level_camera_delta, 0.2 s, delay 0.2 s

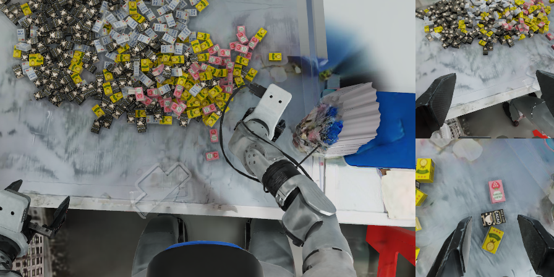R 129 1051 239, 34 82 46, 85 -5 -53, 47. L -281 879 66, 29 58 76, 94 -2 -34, 82. Camera 1076, 0 98 18, 100 0 0

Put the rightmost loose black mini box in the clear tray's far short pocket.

R502510500501499498499 L500500500
